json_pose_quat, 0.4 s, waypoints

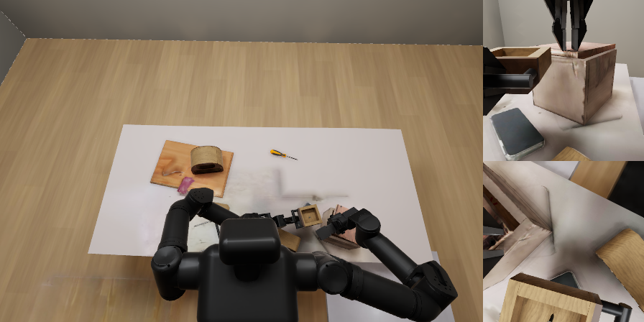R 193 -405 162, 0 0 -100, 88 47 0, 16. L 232 -238 139, 21 -92 -34, -8 33 -94, 14. Camera 6 3 1375, 40 2 -92, 1 -100 -2
{"right": {"position": [0.193, -0.405, 0.162], "rotation": [0.002, -0.515, -0.857, -0.001], "gripper": 0.016}, "left": {"position": [0.232, -0.238, 0.139], "rotation": [0.063, -0.094, 0.813, -0.571], "gripper": 0.014}}

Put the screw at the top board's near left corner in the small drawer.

{"right": {"position": [0.194, -0.406, 0.157], "rotation": [0.002, -0.514, -0.858, 0.001], "gripper": 0.017}, "left": {"rotation": [0.062, -0.094, 0.813, -0.571], "gripper": 0.000}}
